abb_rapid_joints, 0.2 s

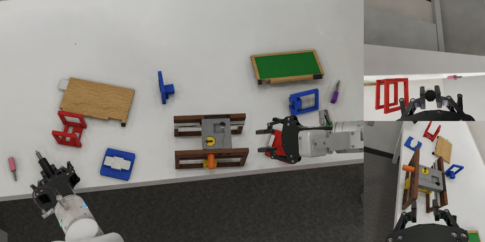R joints 63 44 -91 -62 35 -28 40, 521 -114 127, 24 83 -50, 90 0 43, 27. L joints -75 35 133 -82 52 38 -50, 534 324 33, 72 38 -58, -47 88 -1, 17. Camera 193 89 1060, 38 -5 -92, -12 -99 0
T_ROB_R: MoveAbsJ [62.6,43.5,-90.6,-62.4,34.7,-27.9,39.7], vmax, fine, tool0;
T_ROB_R: g_MoveTo 27.5;
T_ROB_L: MoveAbsJ [-75.1,35.0,132.6,-82.1,52.1,37.6,-50.0], vmax, fine, tool0;
T_ROB_L: g_MoveTo 16.7;

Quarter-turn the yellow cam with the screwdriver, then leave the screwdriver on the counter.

T_ROB_R: g_MoveTo 27.6;
T_ROB_L: MoveAbsJ [-74.9,34.9,132.5,-81.8,52.0,37.4,-50.1], vmax, fine, tool0;
T_ROB_L: g_MoveTo 0.0;
